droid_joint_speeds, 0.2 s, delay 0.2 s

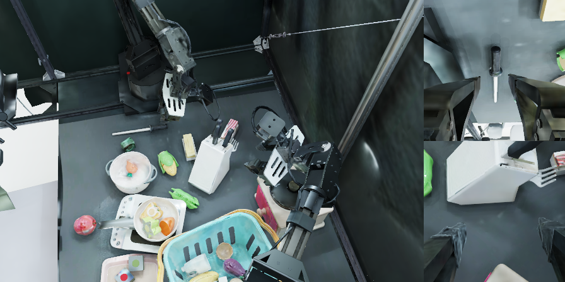R joints -41 33 -29 -131 -83 91, 219 39 201, -51 53 -67, 72 69 0, 47. L joints 30 -19 56 -17 66 -47, 22 309 74, -34 4 -94, -9 -100 -1, 33. Camera 13 -418 1034, 12 53 -84, 98 -22 0

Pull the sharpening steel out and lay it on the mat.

[0.00, 0.00, 0.00, 0.00, 0.00, 0.00, 0.22, -0.01, 0.01, 0.03, -0.01, -0.04, 0.00, 0.43]
